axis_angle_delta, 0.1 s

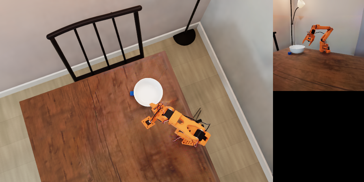R 93 -143 94, 14 -22 -97, -27 93 -25, 47. Camera 229 -25 1198, -8 -20 -98, -93 36 0

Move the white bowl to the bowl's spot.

position: -0.9 -1.2 -0.1; rotation: 0.03 0.89 0.45 1.4; gripper: 3.0
